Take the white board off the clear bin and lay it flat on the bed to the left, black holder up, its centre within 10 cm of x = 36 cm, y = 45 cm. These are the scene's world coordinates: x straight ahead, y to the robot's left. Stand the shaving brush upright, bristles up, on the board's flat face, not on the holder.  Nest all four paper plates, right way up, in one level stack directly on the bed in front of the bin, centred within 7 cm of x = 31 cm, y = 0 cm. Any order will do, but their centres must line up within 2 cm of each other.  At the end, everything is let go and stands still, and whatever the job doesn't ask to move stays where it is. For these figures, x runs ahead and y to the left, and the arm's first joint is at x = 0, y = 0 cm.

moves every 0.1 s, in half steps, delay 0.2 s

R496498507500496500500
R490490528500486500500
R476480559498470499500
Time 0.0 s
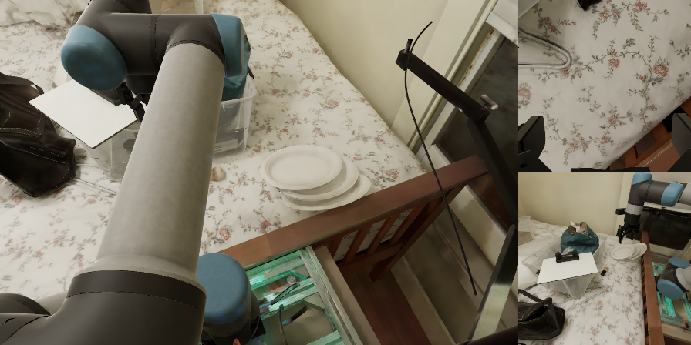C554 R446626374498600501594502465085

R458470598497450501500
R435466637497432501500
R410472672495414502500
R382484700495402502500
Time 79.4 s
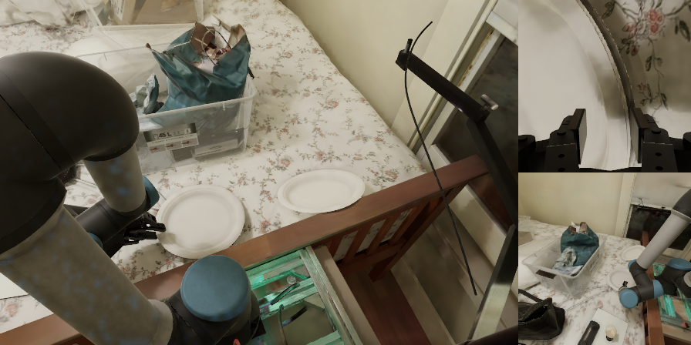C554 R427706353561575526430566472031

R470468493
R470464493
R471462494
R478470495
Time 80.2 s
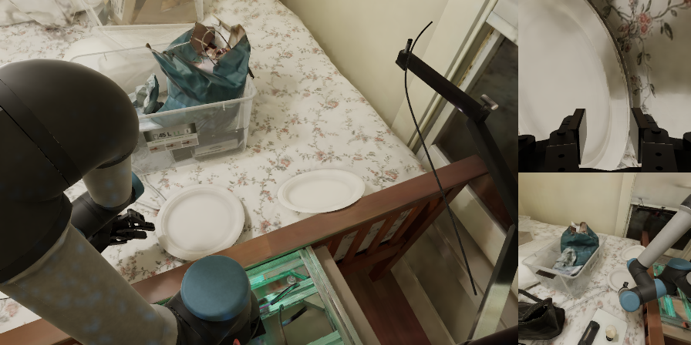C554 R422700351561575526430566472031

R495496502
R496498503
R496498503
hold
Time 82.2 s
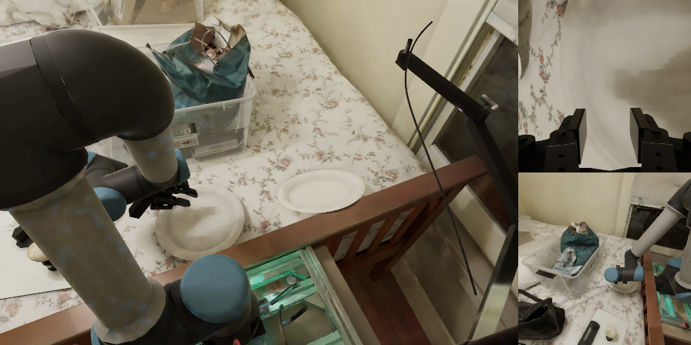C554 R454699378571569511438570465031

R755496526456516481500
R750494505454518485500
R727494486457516487500
R689494475462516491500
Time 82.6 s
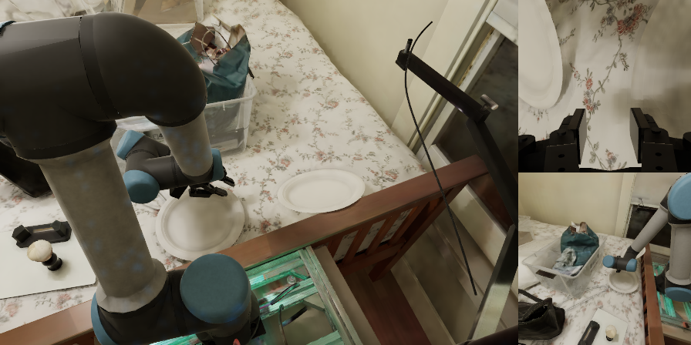C554 R478699384576565498441569459031

R641496472471512494500
R591498478480508496500
R552502482488506498500
R527502487494502499500
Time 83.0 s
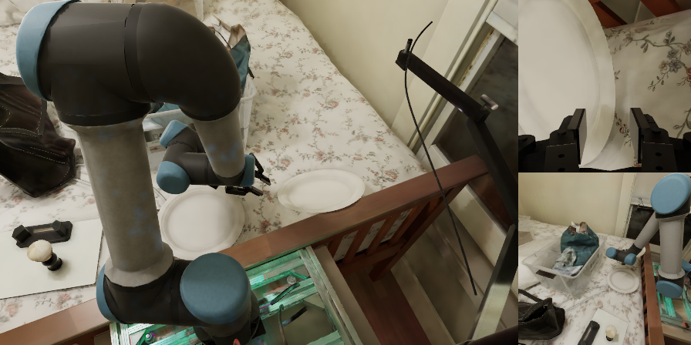C554 R502698383578560484441565452031

R514504491
R506504492
R504504493
R503504495
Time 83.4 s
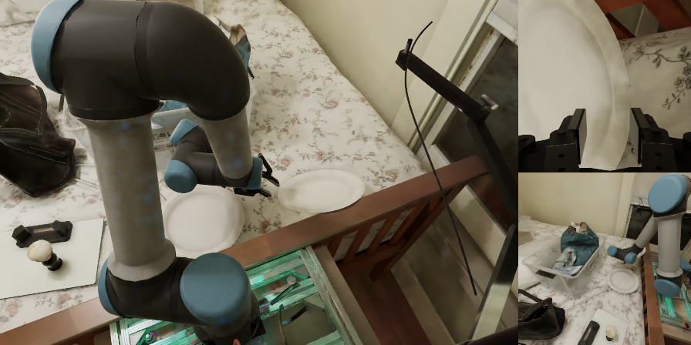C554 R507697382579559481440564451031

R500502496
hold
hold
hold
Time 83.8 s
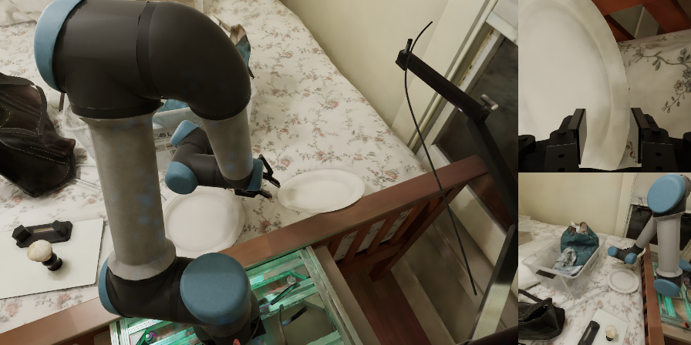C554 R507698381579559480440563450031

hold
R504508500
R510518498
R514526498503500499500
R520532497
R522534496
R525534495
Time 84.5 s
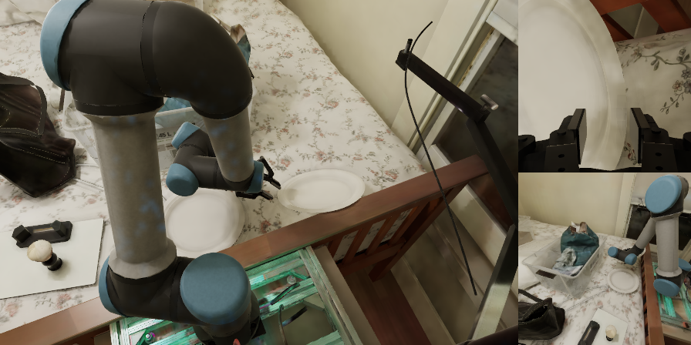C554 R508700380579558480441563451031

R529530493
R531528493
R533526493
R533524493
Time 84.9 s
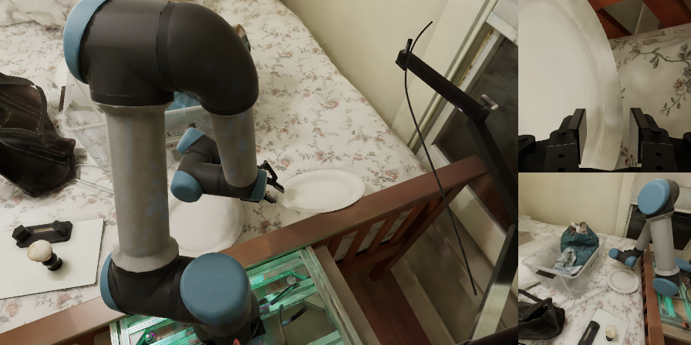C554 R511704380579558481441564451031

R531522493
R528520494
R521514495
R513510498
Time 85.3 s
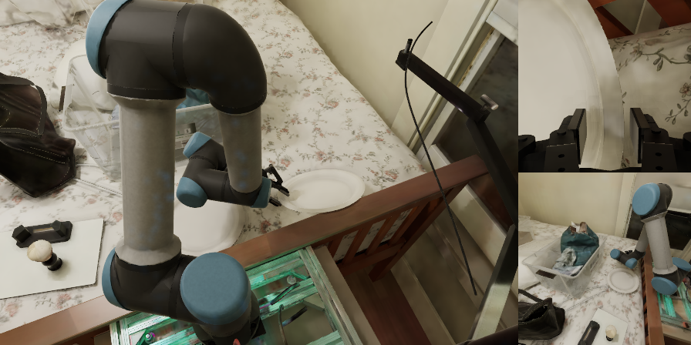C554 R515707379579558481441564451031

R507506499503500499469
R504502500503500499469
R503500499503500499469
hold
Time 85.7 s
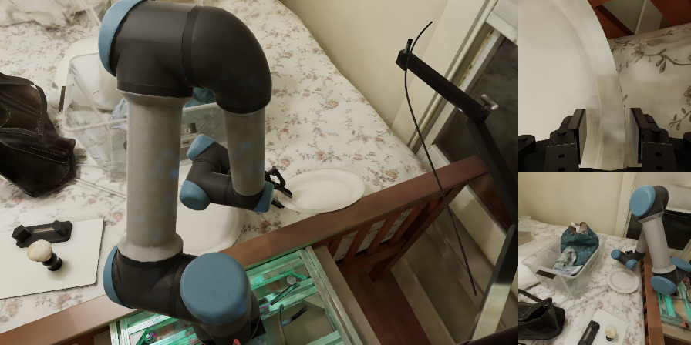C554 R516708379579558481441564451031

R500500500500500500481
R500502500499500502485
R499504497497500501486
R499504497499500502487
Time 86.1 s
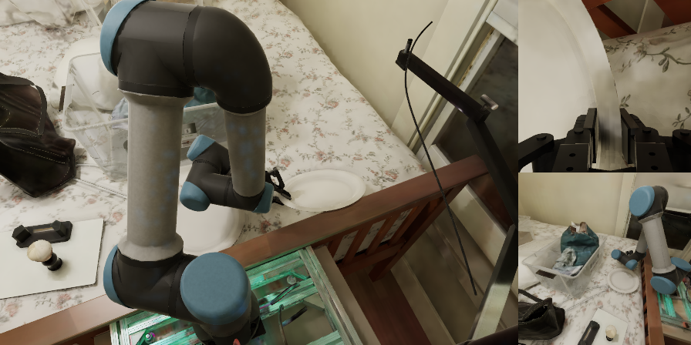C554 R517708379579558482441565452014

R498504499499500502492
R498504499499500502493
R498502499499500502493
hold
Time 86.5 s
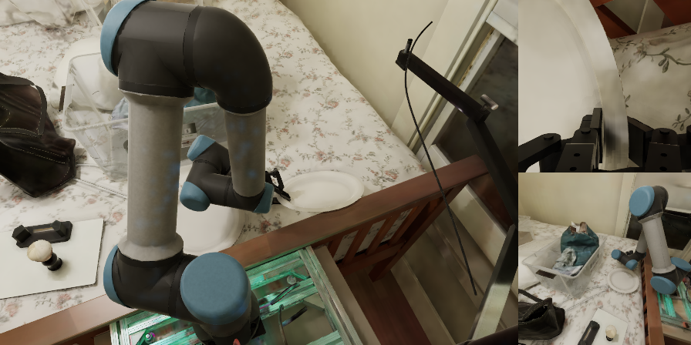C554 R517708379579558481441565452008

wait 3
R497492501
R495484504
R495474506
R494468508
R494462508
R493460510
R493458510
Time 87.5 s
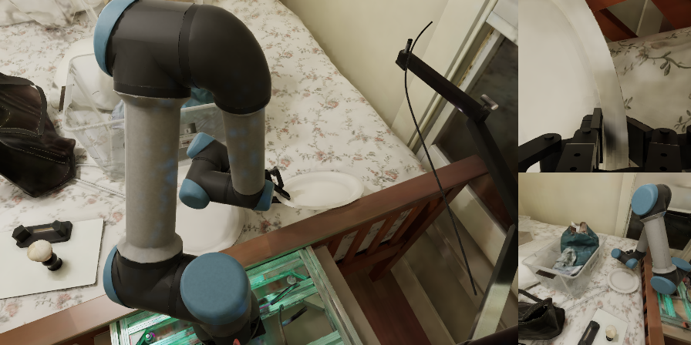C554 R516705379579559481440564452007

R492456511
R490456511
R490456511
R493464510
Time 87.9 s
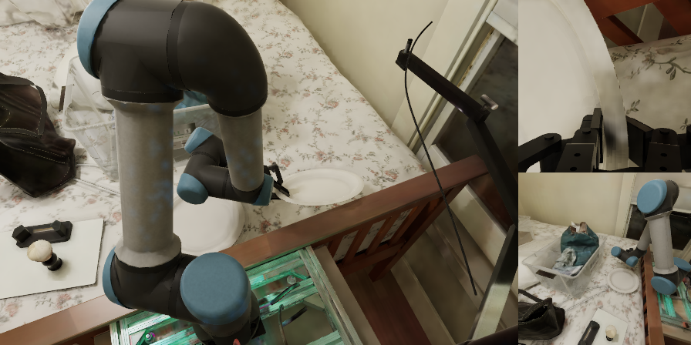C554 R515701379579559481440564451007

R495474509
R496482507
R498488508
R498492508
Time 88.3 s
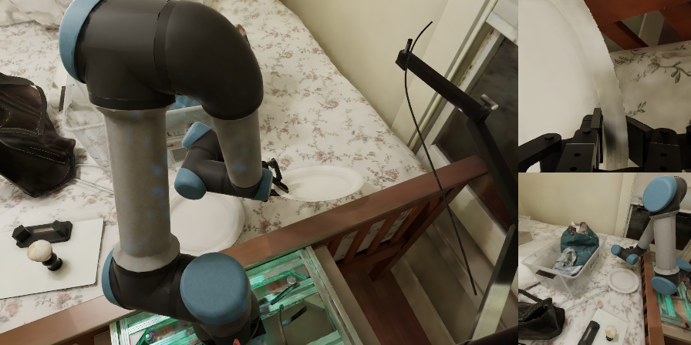C554 R515698379579559481440564451007

R498494508
R499494506
R500496504
hold
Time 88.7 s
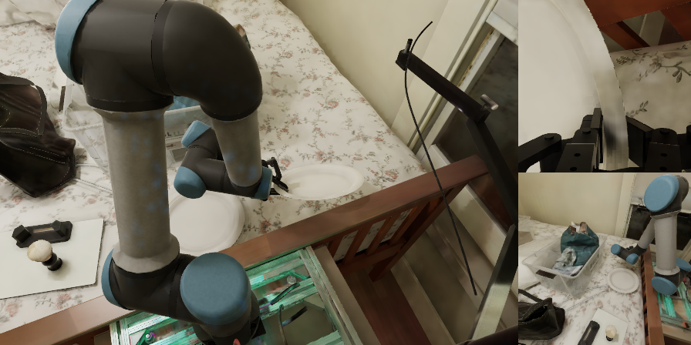C554 R514697380579559481440564451007

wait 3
R492502503
R469502508506496501493
R431504516512494504493
R386506524521488507493
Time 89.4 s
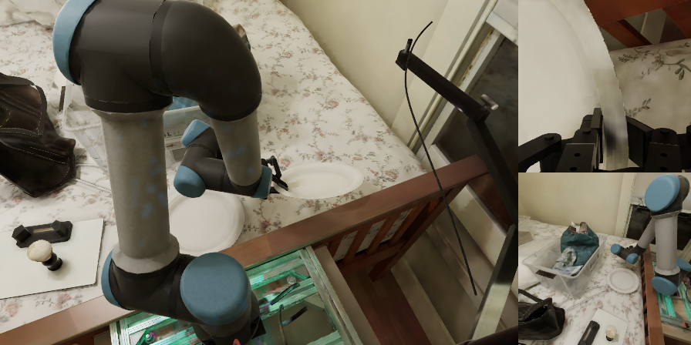C554 R514696381579559481441565452007

R339508522528486510493
R298508516536482514493
R264508498540482519493
R242508475540482523493
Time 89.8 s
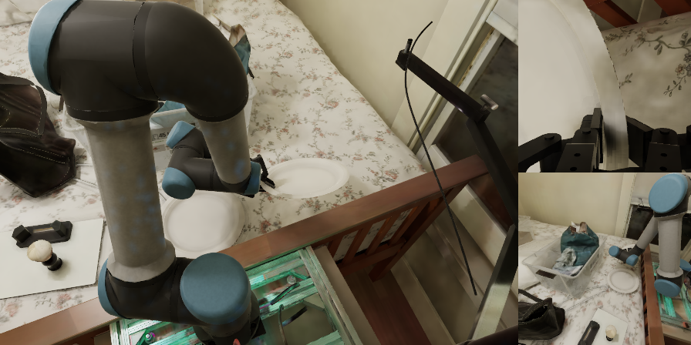C554 R502697383578562489441567455007

R297506470531486518493
R293506448529486522493
R296504424528488524493
R288504400527488526493
